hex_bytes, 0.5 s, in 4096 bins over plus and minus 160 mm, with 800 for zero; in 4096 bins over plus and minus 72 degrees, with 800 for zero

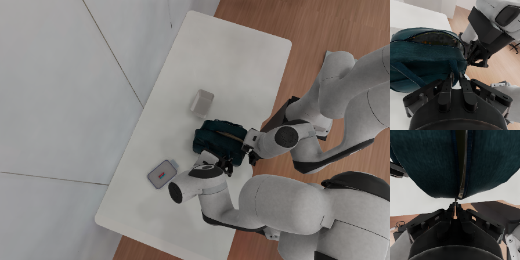R 245 1086 203, -12 99 2, 45 3 89, 3. L 129 1028 168, 59 69 42, 77 -31 -55, 15. Camera 1171, 0 96 28, 100 0 0

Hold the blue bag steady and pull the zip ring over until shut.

87780F5DD8007FC772FFF7FA8027FA7FC7FE7FFFFD
